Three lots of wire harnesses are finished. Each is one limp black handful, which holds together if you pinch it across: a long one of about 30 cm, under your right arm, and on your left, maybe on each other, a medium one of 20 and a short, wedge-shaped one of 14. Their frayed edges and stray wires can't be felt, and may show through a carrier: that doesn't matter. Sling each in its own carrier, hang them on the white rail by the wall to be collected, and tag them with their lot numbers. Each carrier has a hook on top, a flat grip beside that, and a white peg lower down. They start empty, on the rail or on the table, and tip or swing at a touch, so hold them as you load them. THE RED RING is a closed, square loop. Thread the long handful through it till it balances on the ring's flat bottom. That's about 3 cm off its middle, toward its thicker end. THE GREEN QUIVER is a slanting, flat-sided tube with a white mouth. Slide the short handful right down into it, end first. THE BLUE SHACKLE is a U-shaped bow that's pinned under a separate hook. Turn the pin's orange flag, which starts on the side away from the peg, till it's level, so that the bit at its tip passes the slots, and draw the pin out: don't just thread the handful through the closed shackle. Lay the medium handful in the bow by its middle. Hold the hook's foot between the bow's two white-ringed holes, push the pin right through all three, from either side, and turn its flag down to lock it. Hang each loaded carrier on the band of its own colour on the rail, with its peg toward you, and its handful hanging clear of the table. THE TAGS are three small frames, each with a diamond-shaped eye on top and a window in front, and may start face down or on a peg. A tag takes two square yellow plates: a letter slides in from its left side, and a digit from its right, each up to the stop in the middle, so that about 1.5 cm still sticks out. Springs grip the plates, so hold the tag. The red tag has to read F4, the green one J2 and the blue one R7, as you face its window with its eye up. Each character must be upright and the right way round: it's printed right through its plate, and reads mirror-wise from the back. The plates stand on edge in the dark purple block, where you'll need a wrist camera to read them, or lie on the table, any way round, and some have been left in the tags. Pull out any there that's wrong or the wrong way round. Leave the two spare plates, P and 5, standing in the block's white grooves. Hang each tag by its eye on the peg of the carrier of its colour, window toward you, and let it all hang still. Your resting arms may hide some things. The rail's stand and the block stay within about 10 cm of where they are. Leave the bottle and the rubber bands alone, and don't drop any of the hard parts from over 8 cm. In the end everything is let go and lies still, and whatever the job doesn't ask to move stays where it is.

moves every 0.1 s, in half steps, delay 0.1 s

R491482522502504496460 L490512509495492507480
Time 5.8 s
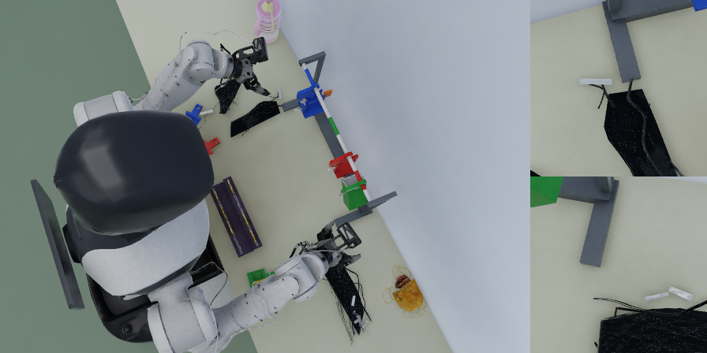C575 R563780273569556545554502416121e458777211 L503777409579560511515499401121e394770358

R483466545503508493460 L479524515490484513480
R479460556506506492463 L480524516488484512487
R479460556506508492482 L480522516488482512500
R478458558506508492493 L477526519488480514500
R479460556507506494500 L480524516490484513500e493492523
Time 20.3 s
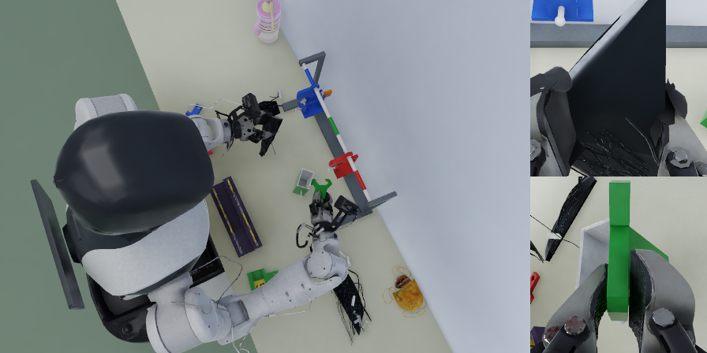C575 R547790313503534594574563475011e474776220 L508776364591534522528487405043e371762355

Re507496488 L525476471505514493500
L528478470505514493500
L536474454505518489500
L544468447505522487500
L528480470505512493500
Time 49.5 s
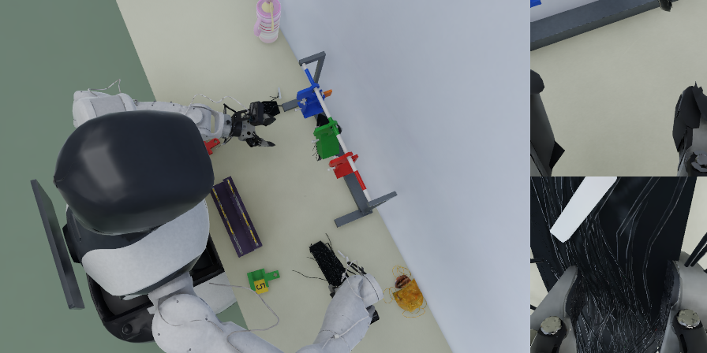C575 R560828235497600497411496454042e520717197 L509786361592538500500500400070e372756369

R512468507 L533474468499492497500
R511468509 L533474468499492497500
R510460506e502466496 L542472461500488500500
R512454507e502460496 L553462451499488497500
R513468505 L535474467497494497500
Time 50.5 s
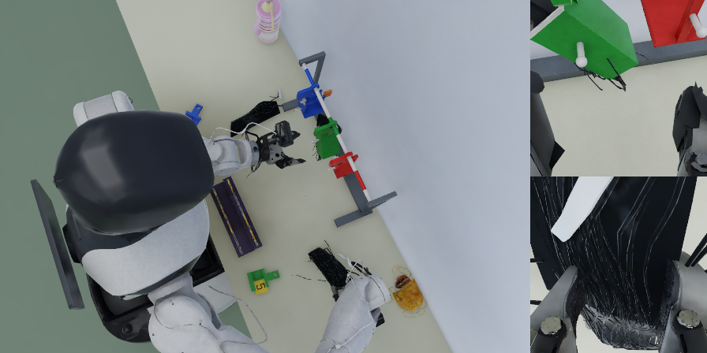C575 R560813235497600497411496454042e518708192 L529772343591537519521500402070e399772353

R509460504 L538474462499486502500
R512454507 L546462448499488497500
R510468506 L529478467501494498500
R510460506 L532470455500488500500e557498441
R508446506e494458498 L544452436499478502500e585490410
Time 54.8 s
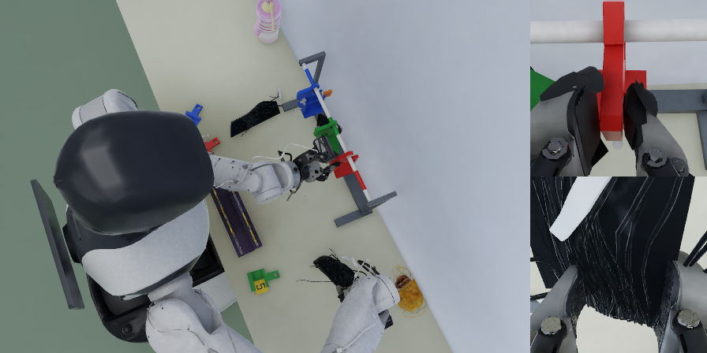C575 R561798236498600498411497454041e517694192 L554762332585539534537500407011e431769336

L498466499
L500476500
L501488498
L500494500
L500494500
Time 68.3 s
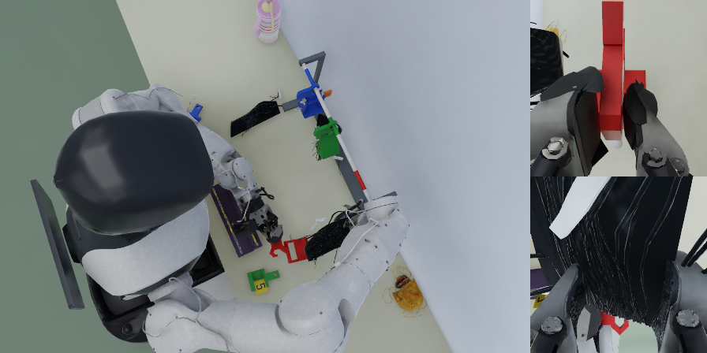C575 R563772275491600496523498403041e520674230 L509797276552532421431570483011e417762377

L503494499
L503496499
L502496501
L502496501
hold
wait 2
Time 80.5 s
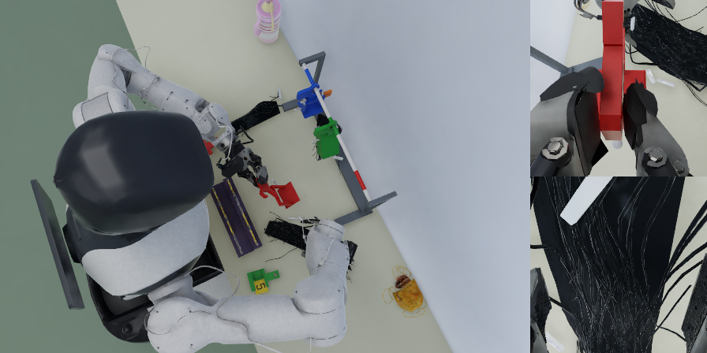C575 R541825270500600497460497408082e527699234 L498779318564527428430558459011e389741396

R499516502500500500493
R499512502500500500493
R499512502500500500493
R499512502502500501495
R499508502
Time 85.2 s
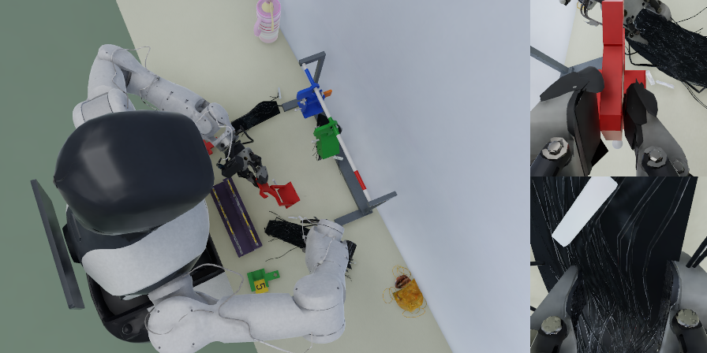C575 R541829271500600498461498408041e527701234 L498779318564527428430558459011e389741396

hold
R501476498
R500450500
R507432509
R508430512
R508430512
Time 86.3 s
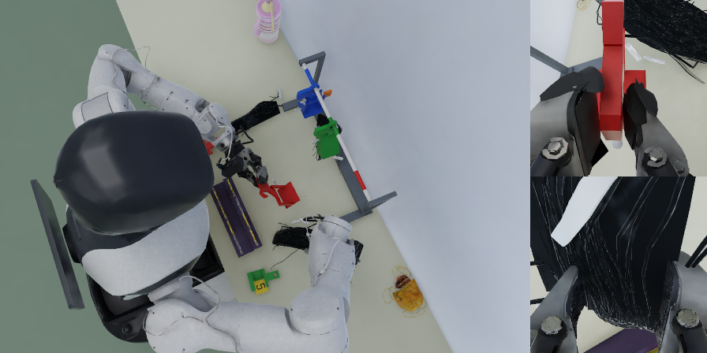C575 R541804269499600496461496408041e523683227 L498779318564527428430558459011e389741396

R518448499503494499500e480454500
R521452496503494497500e478454506 L502512470503504499491
R522442483501488498500 L502524442503508497491
R528438484503490499500 L503522436502510496491
R528438484504490502500 L505522441504508495491
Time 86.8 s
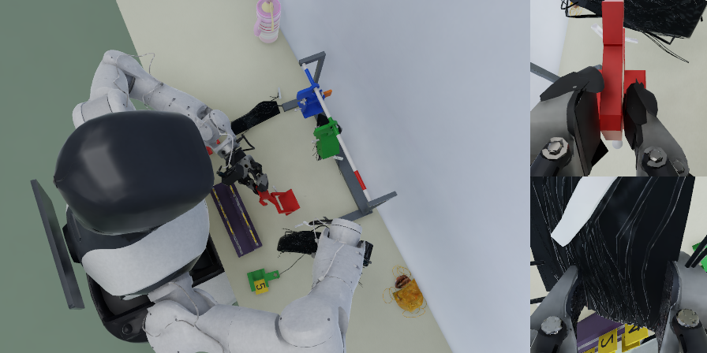C575 R544791265498600496469496405041e519672224 L498782311562527426429560463011e391745394

R531434478502486501500e471454497 L505524441504508495491
R538432477503486499500e469452502 L503524436504510495491
R530454484502490496500 L503516462503506497491
R528454486503492499500 L503514462501506498491
R526444480504486502500 L506522450503508497491
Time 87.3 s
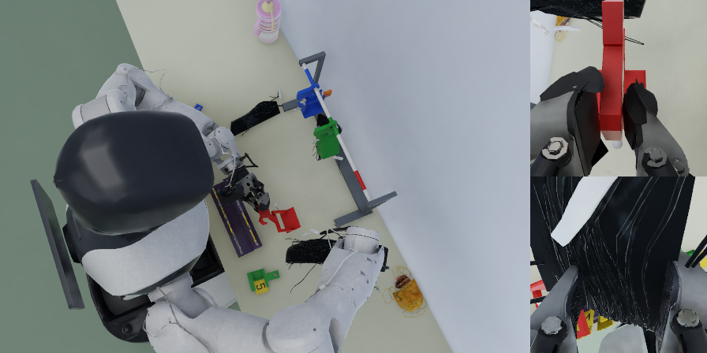C575 R550778258496600496479495402041e513664222 L499788299558528423429564470011e397753388

R538432477503486499500e474468494 L503522436504512495491
R525454487503492499500e481478503 L502514460503508497491
R526454485501490498500 L502516458503506497491
R526444478502484501500 L506524444504508495491
R535436478503484499500 L503524436502510494491
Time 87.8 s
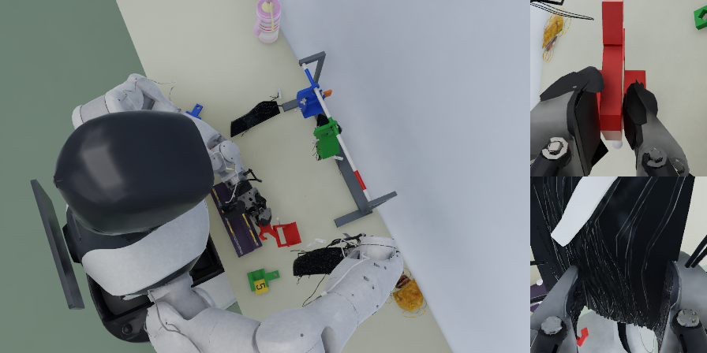C575 R556766252493600496491496401041e509659221 L500793286553529420429567477011e403759382

R525454491503484499500 L505522437504510495491
R517472505503484499500 L506524433504512495491
R509482510502488501500 L505518441504510495491
R498506530502488501500 L506494466503506497491
R486528548502486501500 L510472482
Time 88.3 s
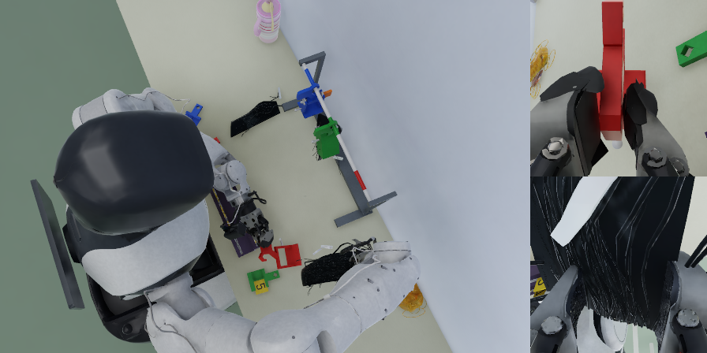C575 R561759250493600496503496400041e508658221 L501799272547530417430570486011e412764374

R483528545501486503500 L511468489
R484524539501490503500 L505480493
R488522534502494501500 L502494496
R489520532502494501500
R488516528502494501500
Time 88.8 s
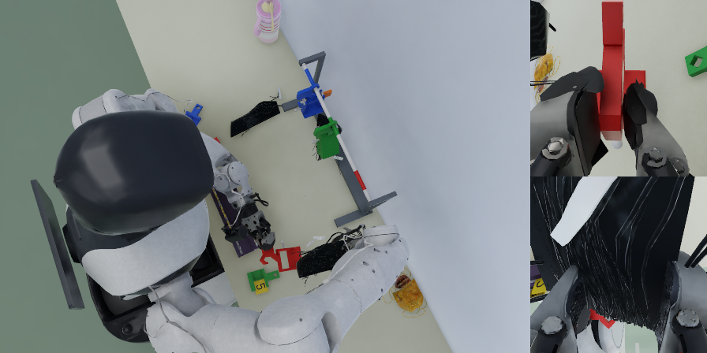C575 R558766258492600495510496401041e511660226 L502795270547530417431571487011e413764374

R492512525
R493508521
R494506519502496501500
R494506519
R495506517
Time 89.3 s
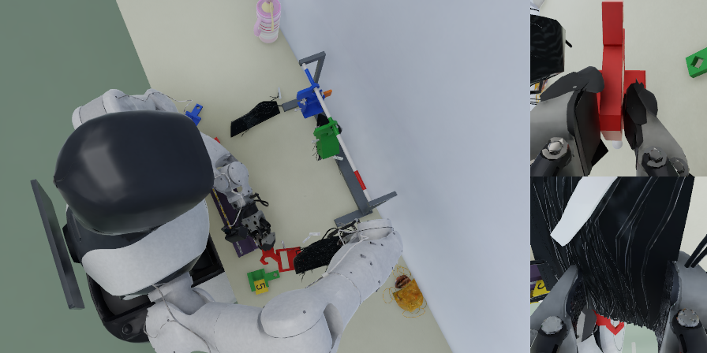C575 R556769262491599495512496401041e512662228 L502795270547530417431571487011e413764373

R497506518503496499500
R498502516
R497498512
R500496511
R501496509
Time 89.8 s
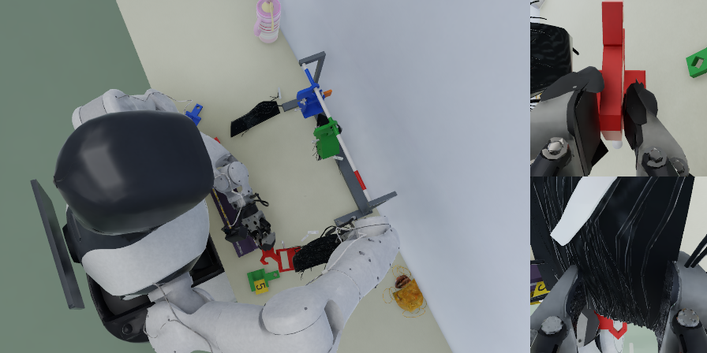C575 R555771263491600495513496401041e513663229 L502795270547530417431571487011e413764373

R501496509
R501496509
R500496506
R500498504
hold
hold
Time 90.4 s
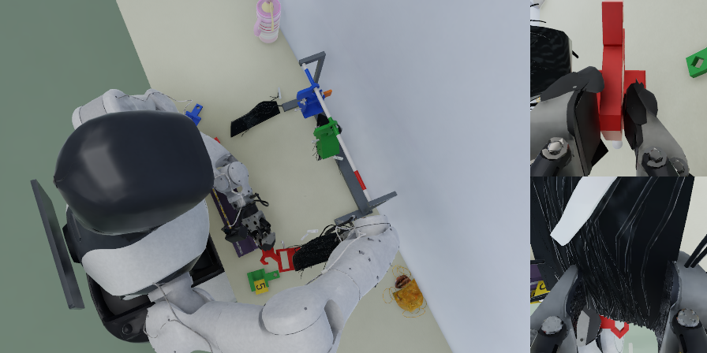C575 R555771264491600496514497401041e513663229 L502795270547530417431571487011e413765373

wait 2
L500488494495498507491
L501476487490494513491
L501468483488492514491
L501470483487494516491
L504472486488494512491
L508472492492494510491
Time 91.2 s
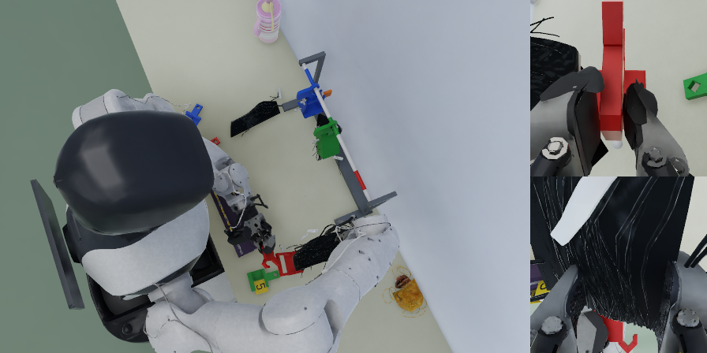C575 R555771264491600496514497401041e513663229 L502789267548528417424561478011e412766370

L508474497495498507491
L513474501
L515476506
L517474507
L511484505
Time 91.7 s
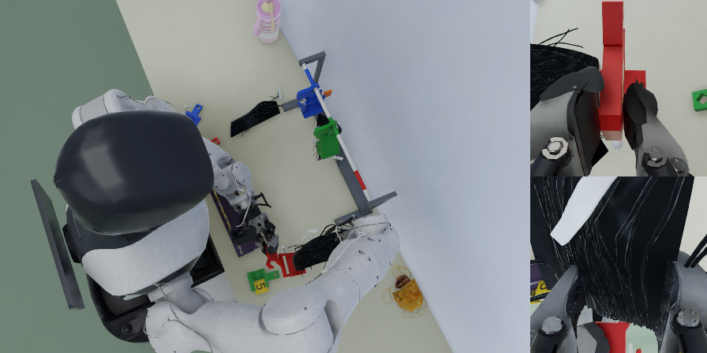C575 R555771264491600496514497401041e513663229 L505783266548528417422557475011e413767369

L504492502
hold
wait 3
L506492502
L509484504
L514476504
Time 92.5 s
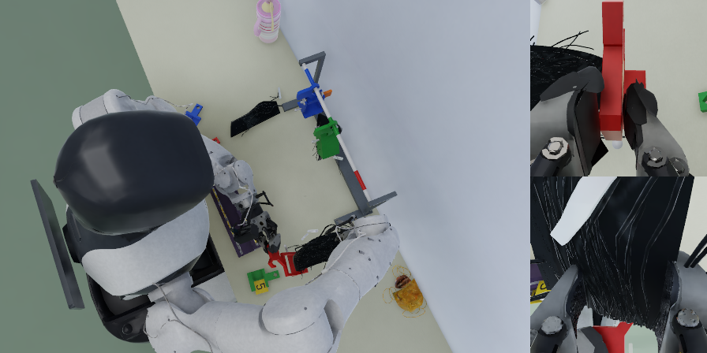C575 R555771264491600496514497401041e513663229 L506781267548528417422557475011e415767369

L514476504
L515474506
L515472506
L517466505
L517464505
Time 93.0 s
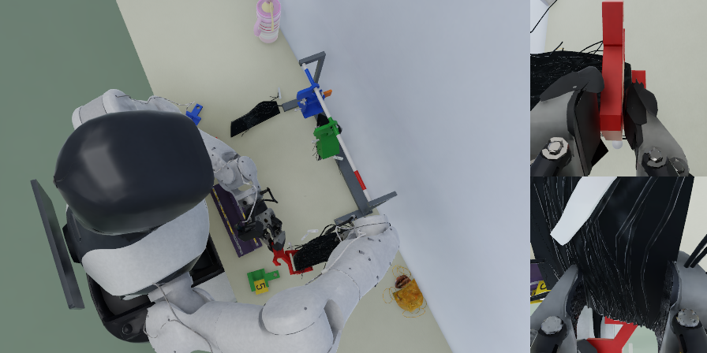C575 R555771264491600496514497401041e513663229 L510775268548528417422557475011e417766369

L517464507
R498502499 L515466506
R496504498 L513470505499500502491
R492504499 L511474505498500506491
R490506498 L511478505498500506491
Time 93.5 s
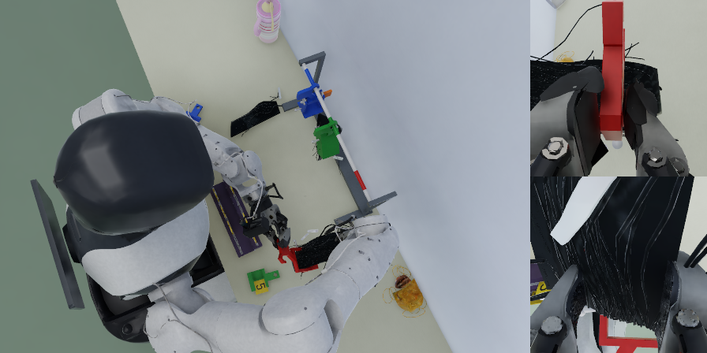C575 R555771265492600496514497401041e512663229 L513768270547529417421556475011e421766369

R490508498 L509480504500502506491
R488510497 L507482503500502506491e523488512
R486512496 L507482503498500506491e524486516
R484512496 L505488504500502506491
R484512496 L503488503500502506491
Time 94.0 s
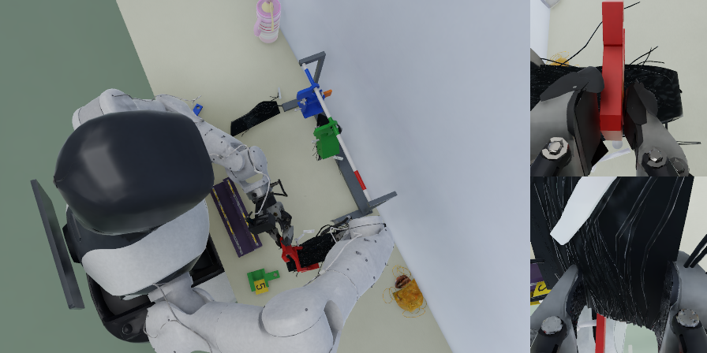C575 R553773264492600496514497401041e512663229 L514763271544531416417550475011e425764370

R482512497 L507488503501502509491
R482514497 L507490503500502511491
R482514497 L509490504500502511491e527482518
R482514497 L510492502499502513491e532476522
R480514496 L512494503501502513491
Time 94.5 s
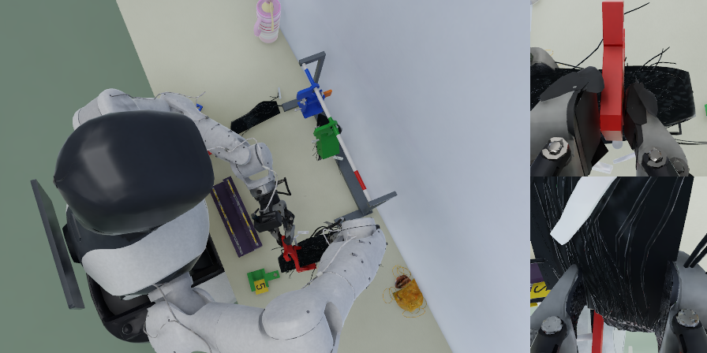C575 R549776264492600496514497401041e512663228 L515761271538534414412541477011e430762371

R480514496 L510496502501502513491
R482514497 L510494502499502513491
R482512497 L512492503499502513491e531476515
R482512497 L512490503499502513491e535470519
R482512497 L514492504501502513491
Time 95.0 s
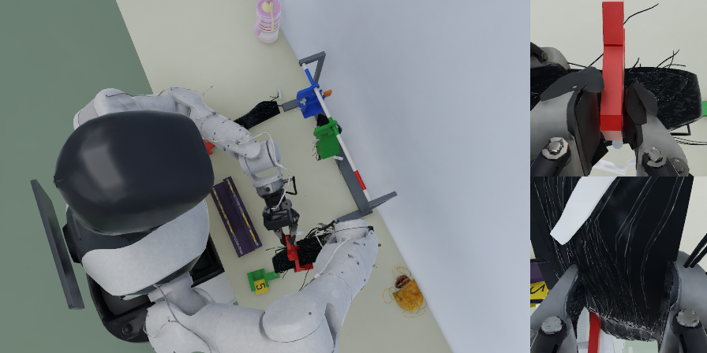C575 R545779263492600496514497401041e513663227 L516760271532539413407529479011e437758373

R486512498 L516492504501502513491
R486510496 L516490502501504513491
R488510497 L518488503499504513491
R488508497 L518486503500502511491e531470509
R490506498 L514490502501500509491e525472513
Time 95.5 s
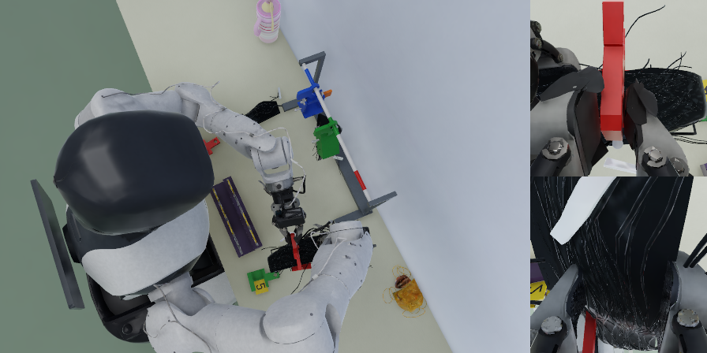C575 R543781263492600496514497401041e513663226 L519758272523542413403516482011e444752374

R492506499 L514490504501500507491
R494504498 L514492504500500506491
R494504498 L514490502500500506491
R494504498 L513490501500502506491
R494504498 L508492501e515482506
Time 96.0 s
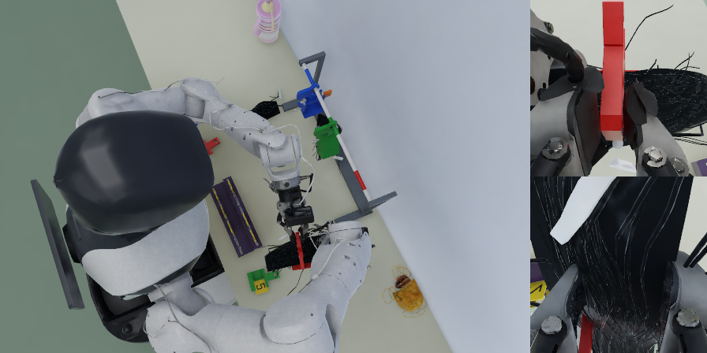C575 R543781263492600496514498401041e513663226 L522756273520544413402510483011e449748375

R494504498 L506496500e508488508
R496502498 L504498500
L504498500
L503496499
L503496499
hold
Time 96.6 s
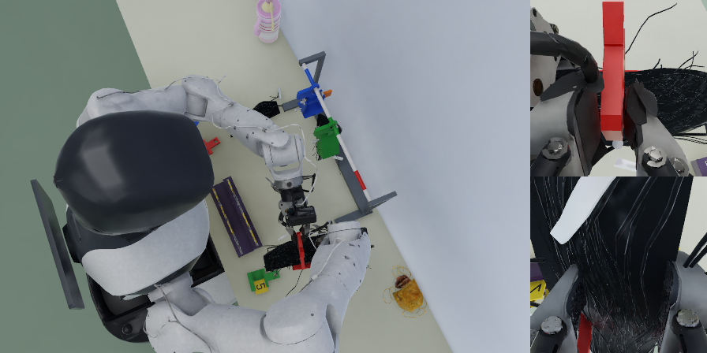C575 R542782263492600496514497401041e513663226 L522755273519545412402509484011e450746376

hold
R500500500499500502530
R500500500499500502530
R503500499501500498519
hold
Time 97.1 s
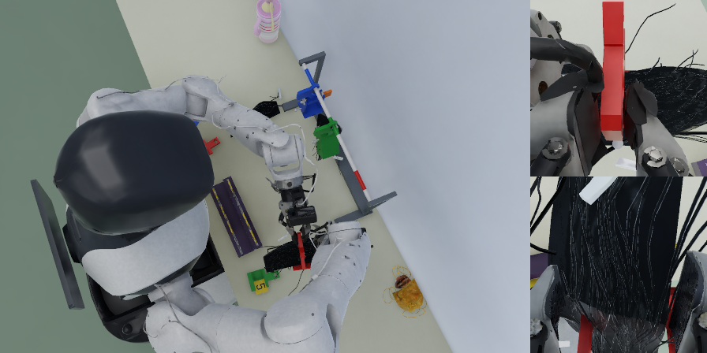C575 R541782262491600496514497401068e513664226 L523755273519544412402509483011e450746376

hold
hold
hold
hold
hold
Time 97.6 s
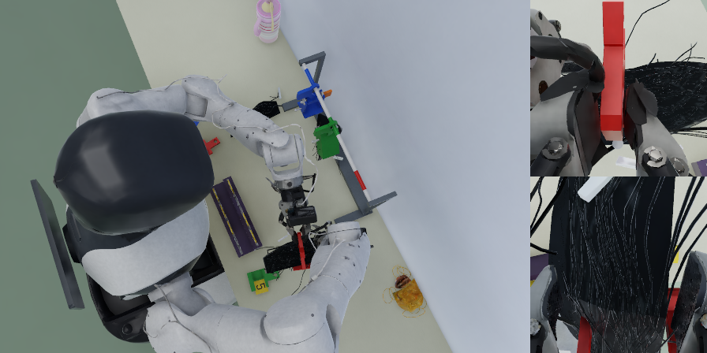C575 R541782262491600496514498401069e513663226 L523755273519544412402509483011e450746376

hold
hold
R508488501 L497500501500500504491
R516476502 L497500501499500508491
R522468505 L498500499498498510491
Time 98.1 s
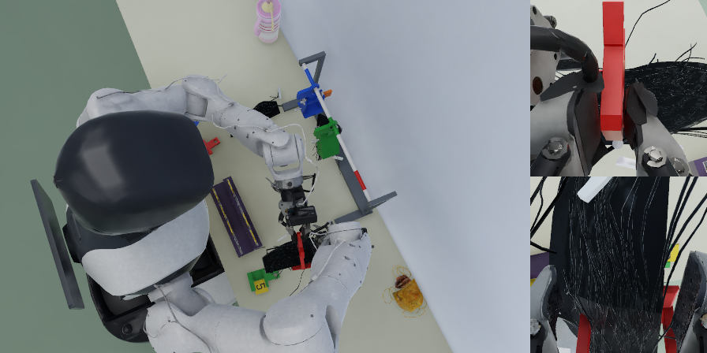C575 R542780262491600496514498401069e513663226 L522755273518544412402507483011e451746376

R520470504 L496502498500500511491
R514482504 L494500498
R514488502
R514488502
R516488502 Le502488510
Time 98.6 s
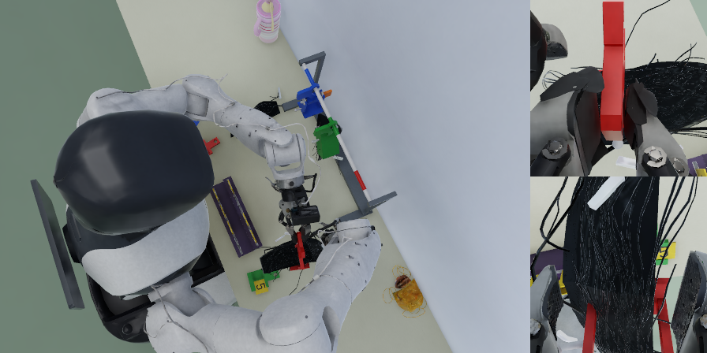C575 R546775263491600497514498401069e511661226 L522755273516545412402502483011e451745376

R514490502 Le504486512
R513492501
R512492503
R512492503
R508494501
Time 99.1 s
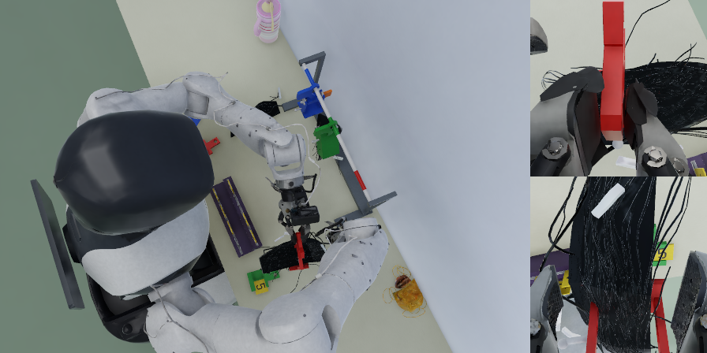C575 R550772264491600497514498401069e511661227 L522755273516545412401502483011e452744377

hold
hold
hold
hold
R512498472 L506500507500490500491
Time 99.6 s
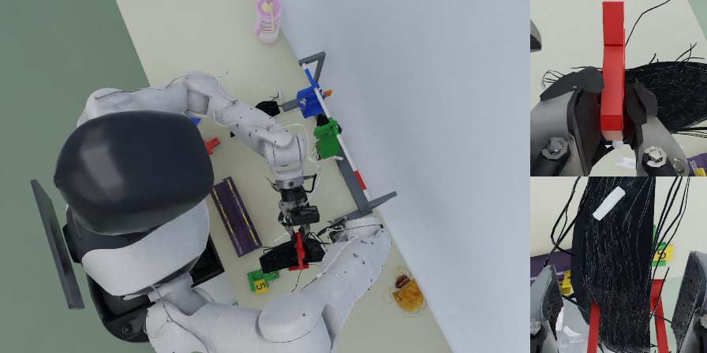C575 R550772264492600497514498401069e511661227 L522755273516545412401502483011e451743377

R523494445 L513500516500478500491
R531488431 L511502520500476500491
R521490461 L502502510500488500491
R521492461 L504500510500488500491
R524490447 L511500515501480498491
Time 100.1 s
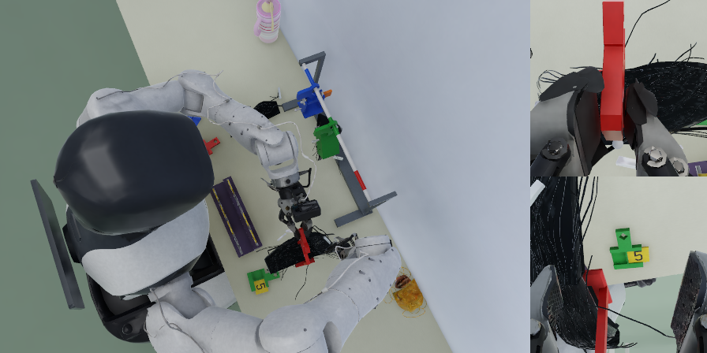C575 R555770253491600496515497401069e511661222 L525755276529545415405501469011e448745379

R531488431 L511502520501478498491
R520492458 L502502510500488500491
R519494460 L506502511500484500491
R524492447503498499500 L512502518500476500491
R527492442 L508502518500478500491
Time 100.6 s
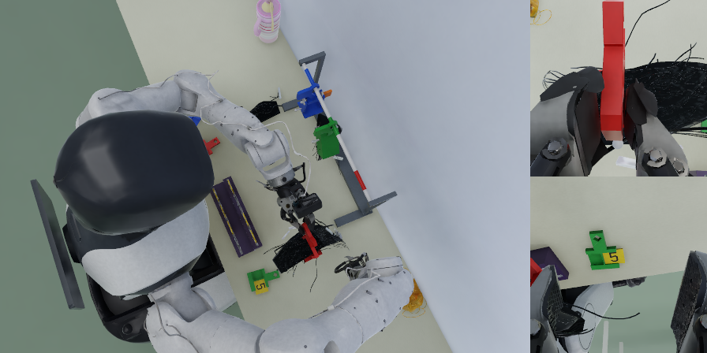C575 R561769240491600496516498401069e510661216 L528755280544545422412502452011e444748380

R517498453504492495500 L511500520500476500491
R514504462509486493500 L518502525500468500491
R500512478515480491500e486506444 L517502527500466500491e478528486
R491520496516476487500e483506443 L513502525500466500491e479528483
R484522508519474486500 L514500523498466499491
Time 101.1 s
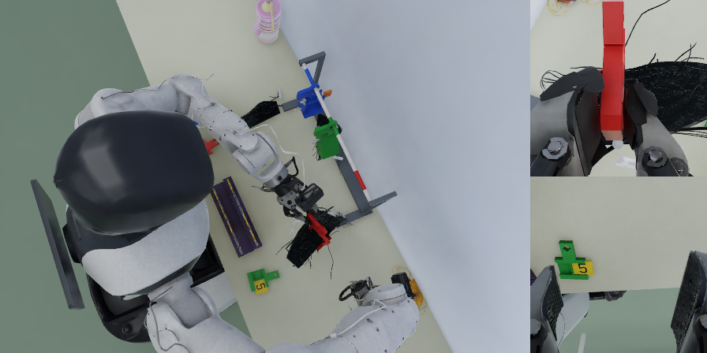C575 R565770230498600503528503404069e508662206 L533756286564545438430502429011e439752379

R482520508519472486500 L514500523498466499491
R482522506518472488500 L514502523500466500491
R482522508518472488500 L515500521500468500491
R484522508519472486500 L515500521500468500491
R482522508519474486500 L514502523500466500491
